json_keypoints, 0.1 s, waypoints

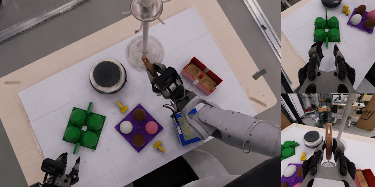R 426 -123 156, 95 27 -18, 28 -96 1, 23. L 291 254 58, 60 -60 -53, -71 -71 1, 33. Camera 230 20 1024, 16 -8 -98, -46 -89 0
{"right": {"points": [312.7, -155.2, 177.7, 420.3, -102.0, 156.2, 432.2, -143.5, 156.5]}, "left": {"points": [219.2, 326.1, 121.9, 271.9, 235.4, 58.0, 309.4, 272.9, 57.7]}}

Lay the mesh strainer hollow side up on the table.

{"right": {"points": [323.7, -138.8, 180.3, 422.5, -99.8, 123.6, 428.2, -119.0, 123.7]}, "left": {"points": [218.9, 326.4, 121.6, 271.6, 235.2, 58.1, 309.7, 273.3, 57.8]}}
